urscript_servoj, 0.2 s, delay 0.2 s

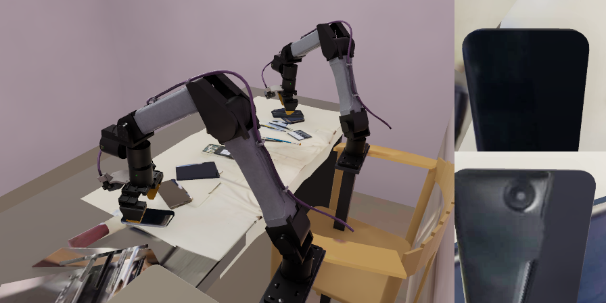R joints -33 119 90 -58 0 -66, 338 -532 45, 5 -4 -100, 54 -84 6, 93. L joints 0 122 93 -57 0 -19, 416 313 36, 6 0 -100, 33 -94 2, 93. Camera -134 864 600, 42 -77 -47, -88 -48 0
servoj([-0.5775, 2.0682, 1.5689, -1.0083, 0.0013, -1.1527]) # right
rq_move(0) # right
servoj([0.0082, 2.1243, 1.6160, -1.0014, 0.0054, -0.3256]) # left
rq_move(0) # left

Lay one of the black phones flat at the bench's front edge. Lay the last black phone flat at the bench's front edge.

servoj([-0.5797, 2.0852, 1.5644, -1.0016, -0.0021, -1.1186]) # right
servoj([0.0162, 2.1378, 1.6041, -0.9911, 0.0070, -0.3176]) # left
rq_move(18) # left
